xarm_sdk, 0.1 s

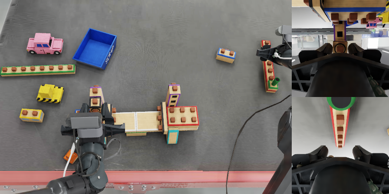R 572 -506 65, 71 -10 -69, 14 99 0, 54. L 326 101 142, 96 2 -26, -2 100 1, 34. Camera -6 -4 840, 46 -5 -88, -4 -100 3
right.set_servo_cartesian([572.2, -506.4, 64.5, 180.0, 46.0, 171.8])
right.set_gripper_position(535)
left.set_servo_cartesian([326.5, 101.1, 141.5, 177.4, 74.6, 178.6])
left.set_gripper_position(333)

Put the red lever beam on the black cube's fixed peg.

right.set_servo_cartesian([579.7, -505.5, 42.6, 180.1, 45.8, 172.1])
right.set_gripper_position(530)
left.set_servo_cartesian([326.6, 101.3, 141.6, 177.8, 74.6, 179.0])
left.set_gripper_position(322)
